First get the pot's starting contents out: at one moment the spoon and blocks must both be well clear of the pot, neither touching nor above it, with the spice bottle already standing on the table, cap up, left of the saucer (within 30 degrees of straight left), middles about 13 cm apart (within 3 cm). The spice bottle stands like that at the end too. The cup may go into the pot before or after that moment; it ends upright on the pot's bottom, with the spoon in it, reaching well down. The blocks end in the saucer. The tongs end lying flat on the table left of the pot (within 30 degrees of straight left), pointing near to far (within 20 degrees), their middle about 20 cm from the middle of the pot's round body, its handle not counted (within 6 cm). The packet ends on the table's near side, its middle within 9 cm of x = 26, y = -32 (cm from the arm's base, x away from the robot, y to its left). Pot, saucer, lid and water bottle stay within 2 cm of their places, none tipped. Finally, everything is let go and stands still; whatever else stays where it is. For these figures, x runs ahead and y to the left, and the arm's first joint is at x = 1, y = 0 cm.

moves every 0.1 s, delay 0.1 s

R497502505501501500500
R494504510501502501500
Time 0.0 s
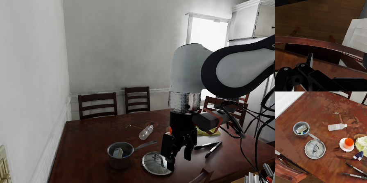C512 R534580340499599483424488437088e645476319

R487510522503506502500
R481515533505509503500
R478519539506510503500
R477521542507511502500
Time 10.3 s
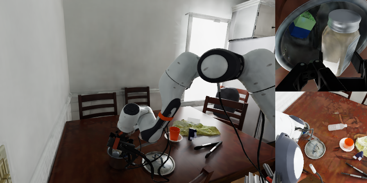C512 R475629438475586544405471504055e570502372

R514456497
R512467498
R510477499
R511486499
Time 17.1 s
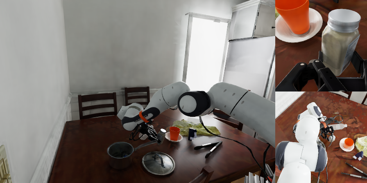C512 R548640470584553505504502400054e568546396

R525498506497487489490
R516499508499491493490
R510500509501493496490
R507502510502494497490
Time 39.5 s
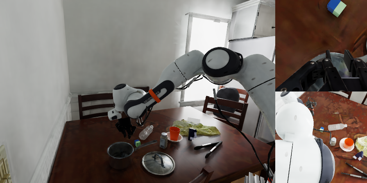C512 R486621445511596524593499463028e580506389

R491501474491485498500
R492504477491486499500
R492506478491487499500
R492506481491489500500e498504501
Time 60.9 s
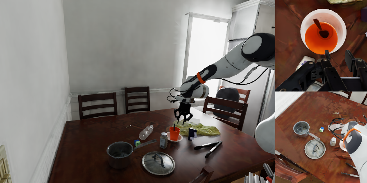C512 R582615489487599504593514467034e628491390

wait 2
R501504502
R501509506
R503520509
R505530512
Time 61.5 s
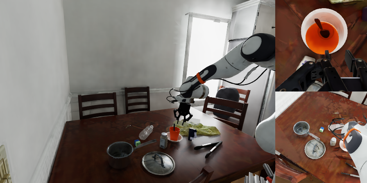C512 R581616489486599503593514466034e628492392

R507536512
R507538512
R505535511503500498500
R503531510504500498500
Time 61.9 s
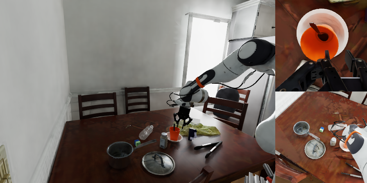C512 R582626490485599501593514466034e629496396

R502524509504500498500
R501520508504500497500
R502513507504501497500
R503509506504501497500
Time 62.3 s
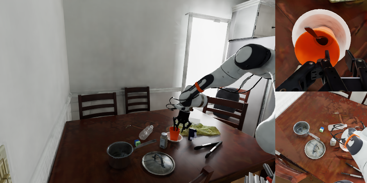C512 R582632490486599500593514467034e629500399

R504505506504501498500
R504504507504501498500
R505503507504502498500
R505503507504501498500
R505503506504501498467
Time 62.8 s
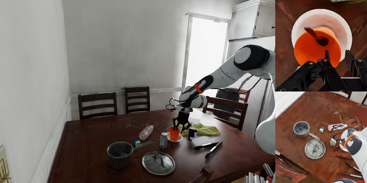C512 R581633490485599501593514467034e629500400

R505503506504501498467
R504503504503502498471
R502502501501501498481
R501501499501501499492
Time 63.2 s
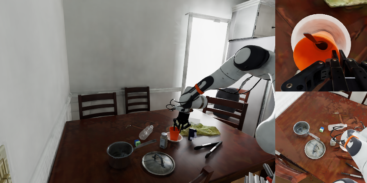C512 R583633492487599504593514467006e629501400

R500500498500500499494
R500500498500500499494
R501500498500500500494
R501498497
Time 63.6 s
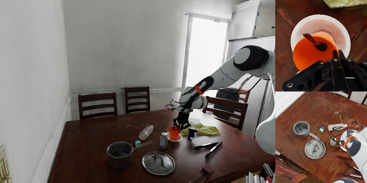C512 R582633492487599504593513467006e629500400

R501496496
R501490495
R502485494
R502476493
R502467492
R501459491e497475476
R501454487e496472473
R498448485
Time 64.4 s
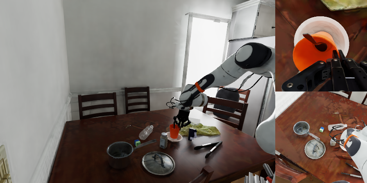C512 R583626493488599507593514466006e628497396

R494445483497499501494
R493452487497498501494
R493461491497498501494
R496475492497498501494
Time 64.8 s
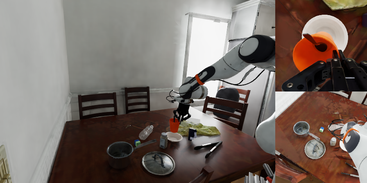C512 R581613492490599508593512466006e626491391

R498485492496498502494
R498490493496499502494
R498491493496499503494
R498491494496499503494
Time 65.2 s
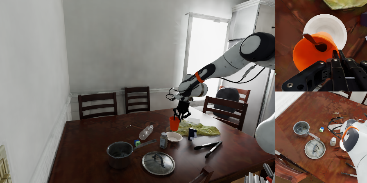C512 R581612491490599507593512466006e626490390

R498491494496499503494
R498491496497498502494
R499492498
R499495499
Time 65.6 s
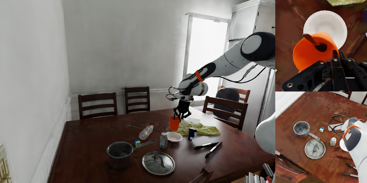C512 R581610490488599504593513466006e627490389

hold
hold
hold
hold
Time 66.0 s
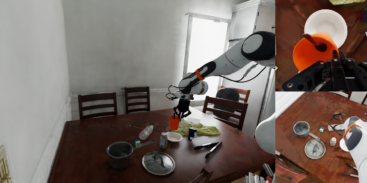C512 R580609490488599503593513467006e626489389

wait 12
R495500497
R490498494
R478493487
R468488480
R462484475
R461481471
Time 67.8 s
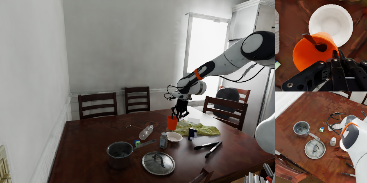C512 R573608487486599502594514468006e625489388

R462480469501502498494
R464481469501503498494
R465483468501503498494
R465485468501503498494
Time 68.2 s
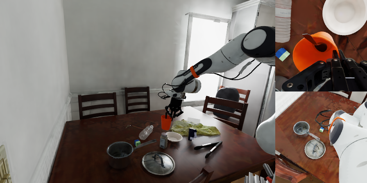C512 R558604478486599502594514469006e620486384

R465487469501503498494
R465489469502503499494
R464490470502503499494
R464491471502503499494
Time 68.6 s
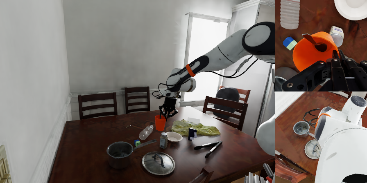C512 R548602470487599502594513468006e617484381

R463492472502503499494
R462492473502502499494
R463493473503502499494
R463494474503503499494
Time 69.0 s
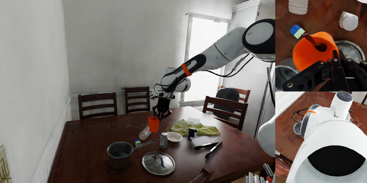C512 R535600462487599501594513468006e613483378

R463496474503503499494
R464497476504502499494
R463498477504502499494
R462499478505502499494
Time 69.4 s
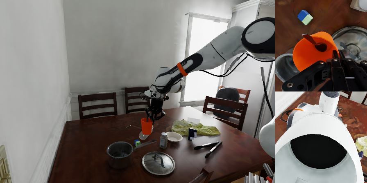C512 R523600453487599500594513468006e609483377

R461500479504502499494
R460502480504502499494
R458503481504502500494
R456505483504502501494
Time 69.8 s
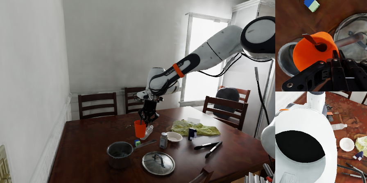C512 R513600444489599501594511468006e605484376

R454507484503502501494
R454510484503502501494
R454511485503502501494
R454513486503501501494
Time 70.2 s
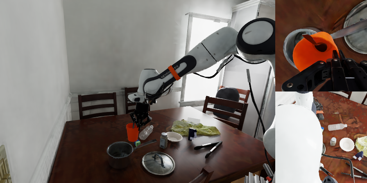C512 R500603434489599502594511468006e600486378

R453515487503501501494
R453515487503502501494
R461521492502502501494
R469525497502502502494
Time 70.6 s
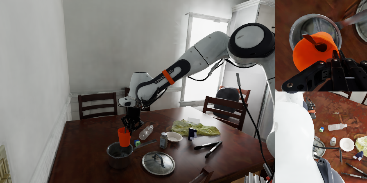C512 R489608427489599501594511468006e594490381

R479531504503502502494e480519511
R486535508503502502494e482519512
R489537509503502501494
R490537508503501501494
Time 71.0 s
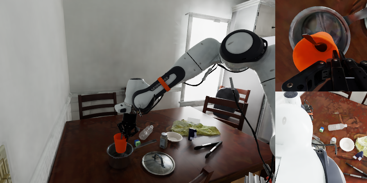C512 R488618427489599501594510467006e590495384

R489525507504501502494
R489523507504501502494
R489520507504501502494
R490520507504501501494
